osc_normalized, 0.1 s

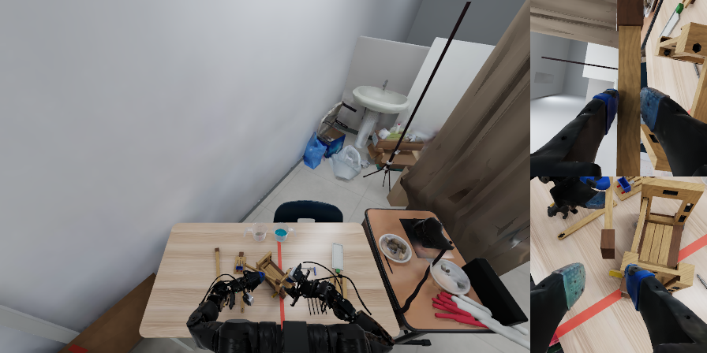R 246 -9 204, 34 72 -61, 86 -49 -11, 31. L 289 87 170, 36 -93 0, -17 -6 -98, 18. Camera -109 75 1221, 70 2 -71, 3 -100 1

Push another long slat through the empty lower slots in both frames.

[0.008, 0.012, -0.012, 0.000, 0.000, 0.000, 0.34, 0.000, 0.000, 0.000, 0.000, 0.000, 0.000, 1.00]
